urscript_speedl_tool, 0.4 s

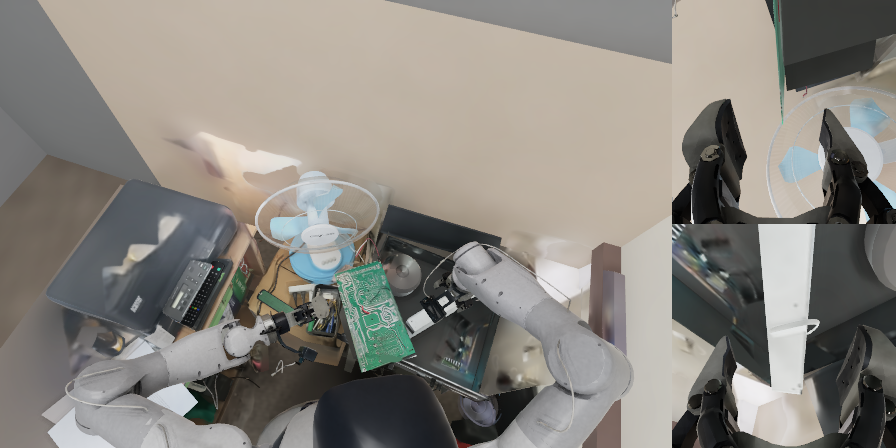R 353 1104 359, 1 100 0, -50 0 87, 83. L -17 1068 321, 90 13 42, -23 95 20, 60. Camera 1293, 1 88 48, 100 -2 0

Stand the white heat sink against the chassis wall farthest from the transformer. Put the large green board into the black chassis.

speedl(in_tool([-0.002, 0.002, 0.027, -0.01, 0.00, 0.00]), a=5) # right
rq_move(88) # right
speedl(in_tool([0.000, -0.003, 0.019, 0.00, 0.00, 0.00]), a=5) # left
rq_move(170) # left
